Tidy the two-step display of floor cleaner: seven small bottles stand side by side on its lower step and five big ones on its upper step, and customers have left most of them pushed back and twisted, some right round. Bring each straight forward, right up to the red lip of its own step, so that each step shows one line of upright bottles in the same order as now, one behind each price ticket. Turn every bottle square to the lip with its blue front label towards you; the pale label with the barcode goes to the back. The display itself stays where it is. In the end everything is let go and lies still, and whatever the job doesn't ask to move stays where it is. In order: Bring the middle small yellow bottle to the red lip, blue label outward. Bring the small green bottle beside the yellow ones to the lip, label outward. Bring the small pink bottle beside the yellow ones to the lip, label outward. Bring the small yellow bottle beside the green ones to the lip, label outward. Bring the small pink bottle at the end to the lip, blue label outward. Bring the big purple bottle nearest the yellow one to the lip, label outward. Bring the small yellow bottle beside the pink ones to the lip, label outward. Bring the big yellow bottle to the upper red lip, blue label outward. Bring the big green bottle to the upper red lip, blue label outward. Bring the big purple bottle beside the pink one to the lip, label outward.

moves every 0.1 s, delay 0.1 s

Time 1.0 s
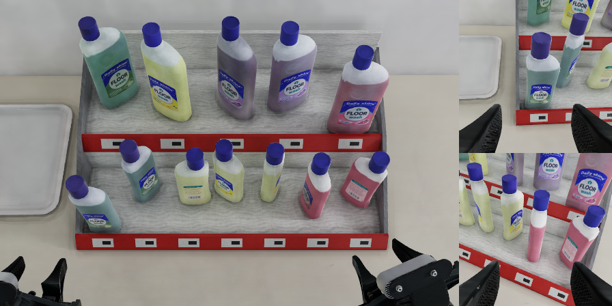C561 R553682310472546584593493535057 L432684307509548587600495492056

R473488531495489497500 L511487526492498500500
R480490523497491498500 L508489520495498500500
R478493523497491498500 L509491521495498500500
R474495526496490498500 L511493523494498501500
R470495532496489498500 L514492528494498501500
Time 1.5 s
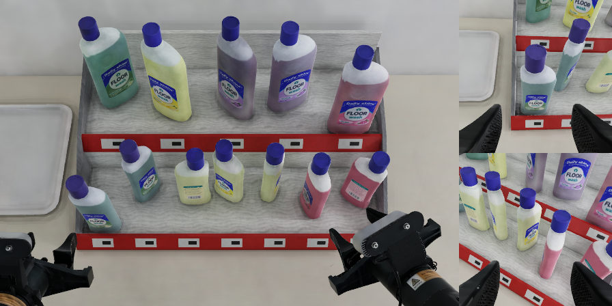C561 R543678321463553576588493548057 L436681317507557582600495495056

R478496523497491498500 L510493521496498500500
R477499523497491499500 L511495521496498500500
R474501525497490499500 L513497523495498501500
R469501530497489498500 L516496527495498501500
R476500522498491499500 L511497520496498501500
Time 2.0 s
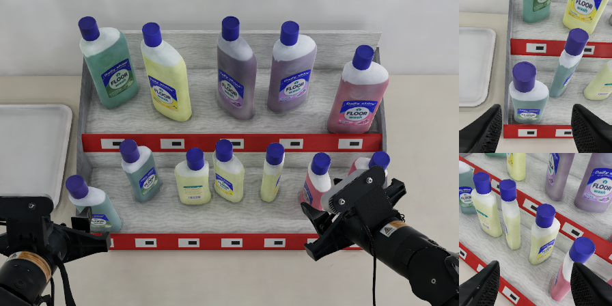C561 R533678332455558567581495559057 L440680326504564577600496498056

R476502521498491499500 L512499520496498501500
R472505523497489499500 L513499523496498501500
R467506528497488498500 L516500527495498502500
R476505520498491499500 L512500520497498501500
R475507519498490499500 L513501519496498501500
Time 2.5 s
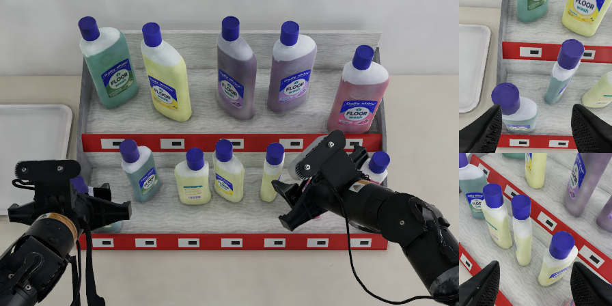C561 R522681342448562558572497569057 L446681336501569572600498501056

R472509521498488499500 L514503522496498501500
R468510525497487498500 L517504525495497502500
R475508518498490499500 L513503519496498501500
R478509514498490498500 L512504517495498501500
R481509513498489497500 L511504516495498501500
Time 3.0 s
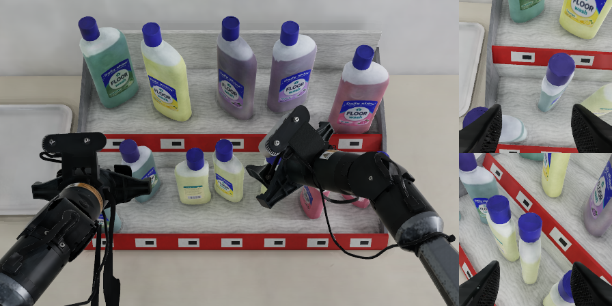C561 R513685351442565549564499577057 L450683343498573568600500504056

R481509513498489498500 L512505515494499500500
R484509510498490498500 L512505512495499500500
R487508508499491497500 L511504510496500500500
R488505506499492498500 L509503508496500500500
R492503504499494498500 L507501505
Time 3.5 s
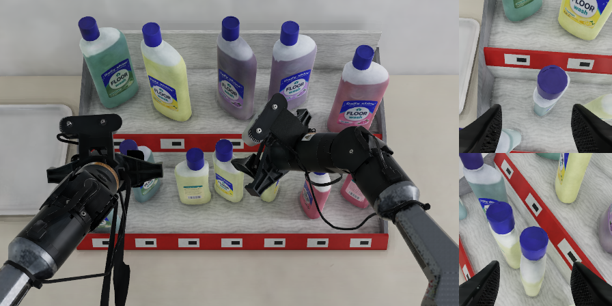C561 R506689356438568539553500584057 L454685350495578563600502506056

R494504503499495498500 L507501505497500499500
R494504503499495497500 L507502505497500499500
R494505503499494497500 L508502506496500498500
R494506503498494497500 L507502506496500498500
R496505503498495497500 L506501505496500499500
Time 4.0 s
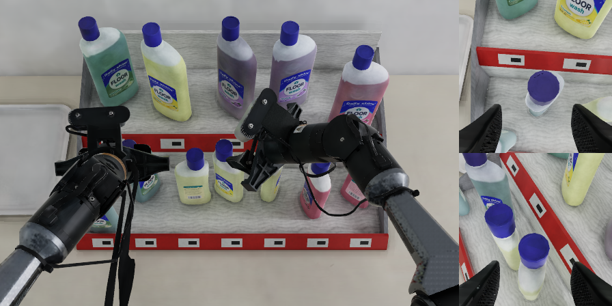C561 R504690358437570534548500588057 L456686352495580560600501506056

R497503501499496498500 L504501503
L502500502
hold
L501498501
L501498501
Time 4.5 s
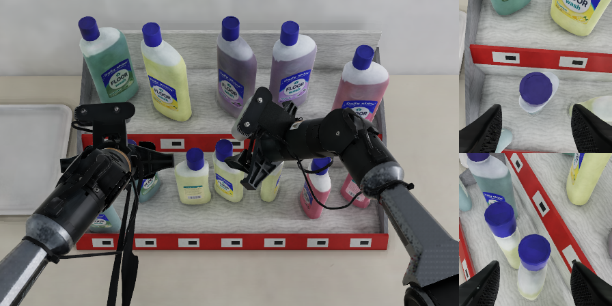C561 R503692359437571531545501589057 L458687353496582557600501506056

hold
hold
hold
hold
hold
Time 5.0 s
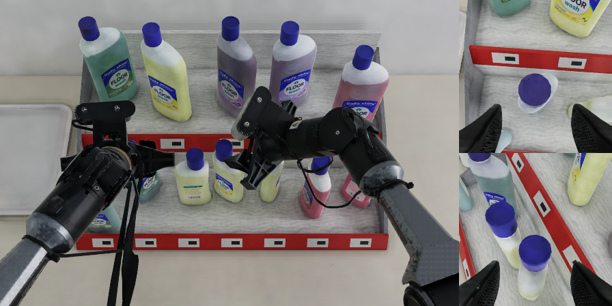C561 R503691359437571531544501590057 L458687353496582557600501506056

R497504502499503499500 L500504503500501500500
R494507503499505497500 L500507506500502499500
R492511506498507496500 L500511510
R491512508498509496500 L501513513501503499500
R490513510499508497491 L501515514502503499491
R490513510500507498491 L501515514502503499491
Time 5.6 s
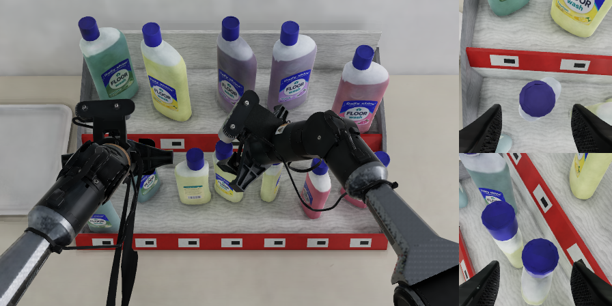C561 R500696359442576531549501587055 L457690356497582557600501504054

R492510509500505499495 L501513512
R494507509501504500500 L501511509
R497503507501503500460 L501508504500501500460
R499499506502502500460 L501504502500501500460
R500498505502502501466 L502501501501501500467
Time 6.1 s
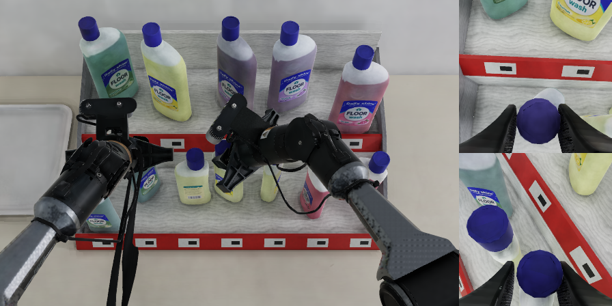C561 R497700360446577532552501585032 L457694360498582557600500503031

R500498504502502501470 L502501501501501500470
R500498504501502501470 L501501501501500500470
R500498504501502501470 L502501501501501499470
R500486505503502502490 L503490503503501499490
R499474507505502502490 L504478504504501498490
R499476502504499502490 L504479502504504498490
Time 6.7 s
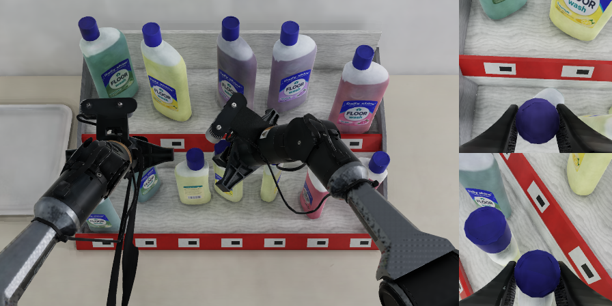C561 R497700361446577533553501585030 L457694360498582557600501502030

R498479498504496502490 L504481499504507499490
R498485489502491501490 L503484494504513499490
R497486482502488501490 L503484490505517499490
R498486477502485501490 L504484487505522499490
R500487476502484501490 L505485485505524499490
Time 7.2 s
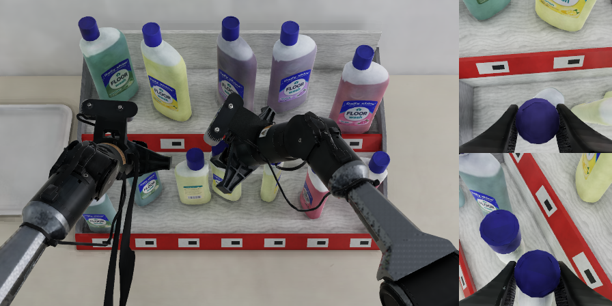C561 R496698358444577530545499589030 L458694357507583556599500487030

R502487475502483501490 L505485484505525499490
R502488475501483502490 L505485484506525499490
R502488475501482502490 L505486484506525499490
R502489475501482502490 L504487484505525500490
R502490476501482501490 L503489483505525500490
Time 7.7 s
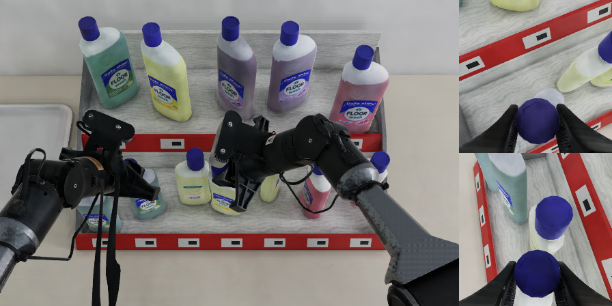C561 R496698349438577516523499597030 L459694349526583550589500454030

R503491476501482501490 L503491481503525500490
R503491477501484502490 L503492481503524499490
R503491478500485502490 L504492482502522499490
R502491482500488502490 L504492485502518499490
R502490484500490502490 L504491488502514499490
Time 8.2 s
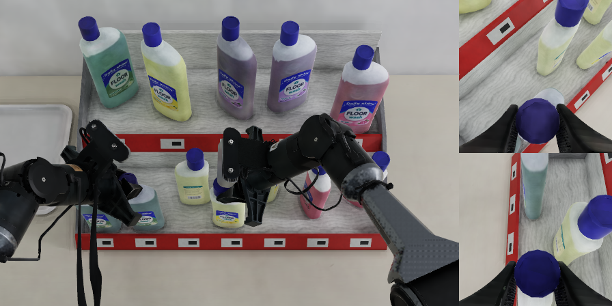C561 R496699342437578502502499600030 L459694343541582539568501427030

R502494489500493502490 L503495491502508499490
R502497493500496502490 L503499494501504498490
R502500494499498502490 L502501495500501498490
R503502495498499501490 L502504494498501499490
R502501496498499501518 L502504495498500499519
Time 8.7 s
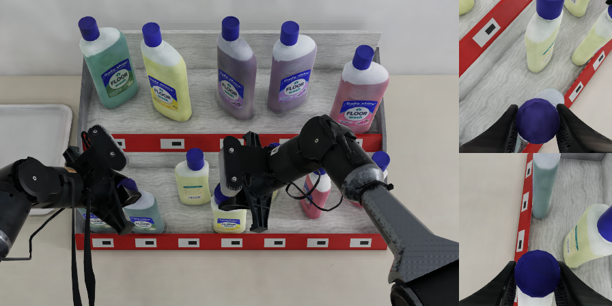C561 R497700339437578498495498600030 L459694341545582536561502421030

R502500495498499501518 L502503495498500499519
R502500495498499501516 L502503495498500499515
R502500495 L502501496
R502500496 L502501496
R502499496 L502501497
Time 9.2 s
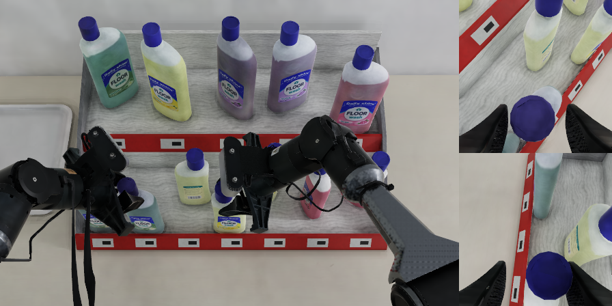C561 R497700339437577498495499600047 L459695340545582536561501421047

R502499497 L502500497
R507492500499502500508 L496492496500500499509
R512484501499505500508 L489485495500500500509
R518475501499508500505 L484477490
R522471500499511500500 L481469488
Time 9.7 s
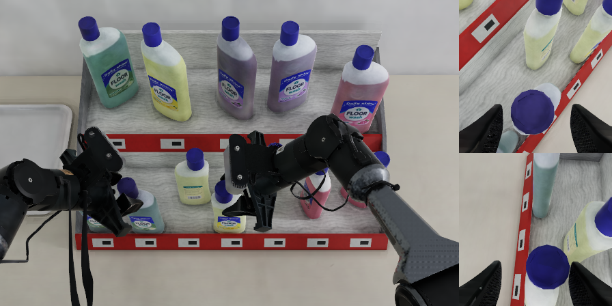C561 R499698339436577499498499600055 L458694339545582535562500422055

R517480499499508499500 L487475491
R510491498499504499500 L492485495
R504499498 L496493498
R502501498 L497496500
R502500499 L497495500
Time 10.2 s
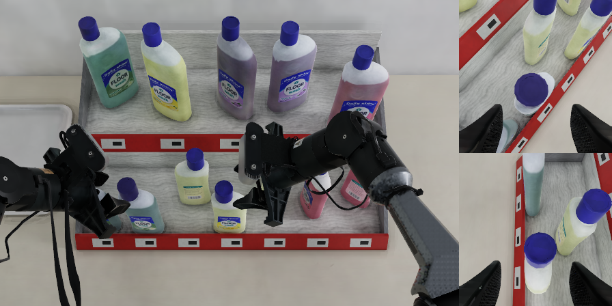C561 R503691340435576504505499600055 L455688336546582534561499421055

R502500499 L497495500
L498496500
L499497500
hold
hold
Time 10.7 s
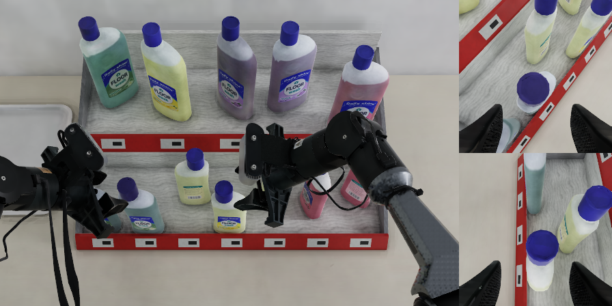C561 R504692339436577503506500600055 L454687336545582535561500421055

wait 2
R501499501500504500500 L501500501500501500500
R502499501500508500500 L502499501500502499500
R506499503500516500500 L504499503500504499500
R508499505501522501500 L507500505500506499500
R510499506501525501500 L511501508500507498500
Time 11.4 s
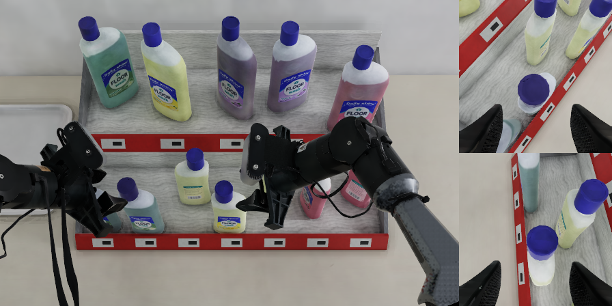C561 R506691339437577509516501599055 L454686337546582535560501420055

R511499506501525501500 L514503509500507498500
R512499506501525500500 L517503510500507497500
R513499506501525500500 L518503510500507497500
R515499507501526500500 L520503510500507497500
R517499507501526501500 L520503510499506498500
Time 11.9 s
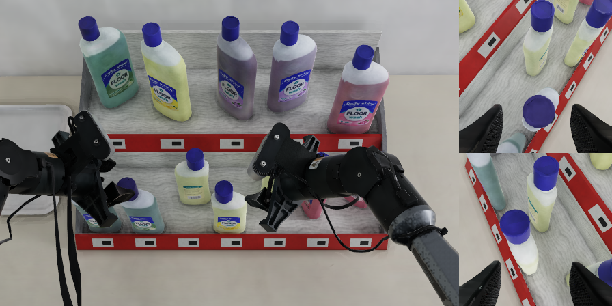C561 R511690340444577529546501589055 L457685340549581533554501416055

R518499507501526501500 L520504510499506498500
R518498507501525501500 L520504510499506498500
R519498508501525501500 L519505509499506498500
R519498508502525501500 L520505509499506498500
R519499508502525501500 L520505509499506497500
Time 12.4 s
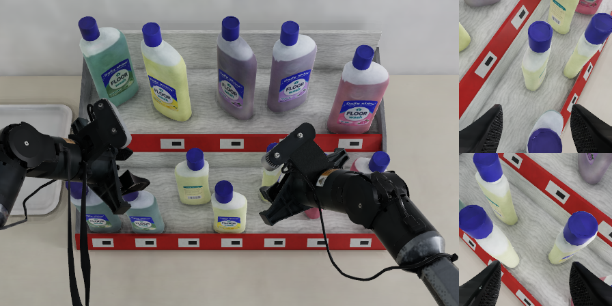C561 R519690342458578546575501566055 L463685345552580530548502413055

R519498508502525500500 L520505509500505497500
R519498508502525500500 L520506509500505497500
R518498508502525501500 L520506509499506498500
R517500508502525501500 L520506509499506498500
R516501507502524501500 L520506509499506498500
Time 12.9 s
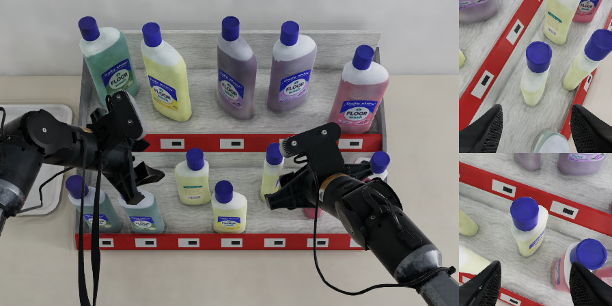C561 R529689345479578559594500534055 L469686349555579528543502410055

R515503506501524500500 L520507508499506498500
R513504505500522500500 L519507507499506498500
R508504505500516500500 L516507505499505498500
R505504505500513500500 L514507504499504498500
R503505505500511499500 L513506503499504498500
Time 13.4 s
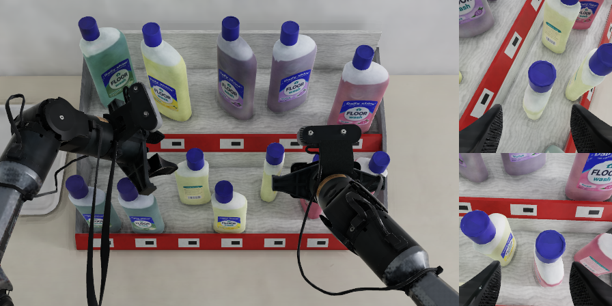C561 R536689347500577564600501499055 L474687354558578525537502407055

R502505505500512499500 L513506503499504498500
R502505505500510499500 L513506502499504498500
R502505505500510499500 L513507502499504498500
R501506505500510499500 L513507502499505498500
R499505503500507499500 L511506501499504498500
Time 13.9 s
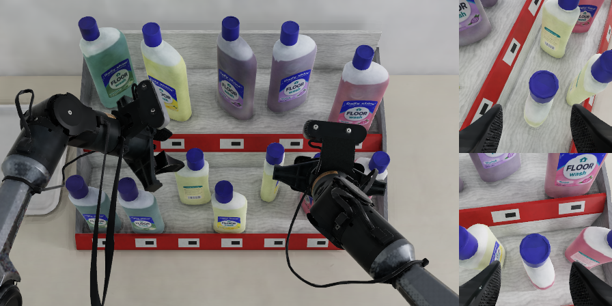C561 R539690348511577563598501482055 L477688355559577523534502406055

R497504502500503499500 L509505499499503498500
R496503502 L507504499
R496503502 L506504499
R495503502 L506504498
R495503502 L506504498
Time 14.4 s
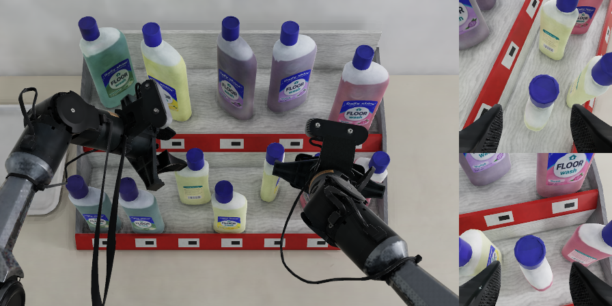C561 R540690348515577562597501476055 L478689356560577522532502405055

R496503502 L505504499
R498502501 L503503499
L501502499
hold
hold
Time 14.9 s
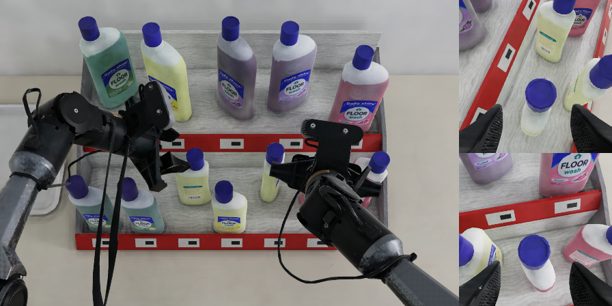C561 R539691349515577562597499477055 L480690356561576521531501405055

R500504503500502500500 L503504500
R501507506500504500500 L506508501
R502511510500506501500 L509513503
R503514511500507501500 L511517503
R503515512500507501493 L511519505500499500492
R504515513500506500493 L511519506500499500492
